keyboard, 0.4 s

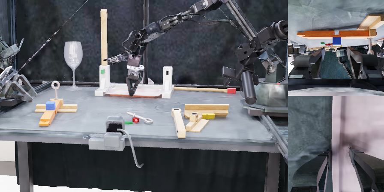R -47 304 1629, -19 98 1, 13 1 99, 27. L -344 251 1282, 86 50 7, -1 -11 99, 48. Camera 321, 0 19 98, 100 -1 0

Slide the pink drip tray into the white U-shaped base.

R> d2 w9 L> x1
